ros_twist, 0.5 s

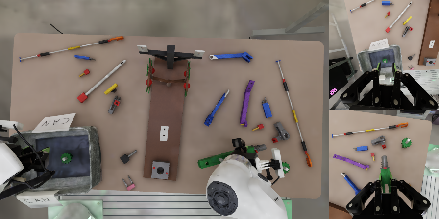R 322 -268 79, 13 -45 -88, -97 -25 -1, 27. L 359 352 248, 16 -4 -99, -14 -99 2, 42. Camera 455 -8 852, 2 2 -100, -1 -100 -2

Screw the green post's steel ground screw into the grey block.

right_twist: {linear: {x: -0.045, y: 0.117, z: 0.048}, angular: {x: 0.66, y: 0.18, z: 0.01}}
right_gripper: {position: 0.000}
left_twist: {linear: {x: -0.055, y: -0.108, z: 0.042}, angular: {x: -0.04, y: 0.05, z: 0.72}}
left_gripper: {position: 0.042}
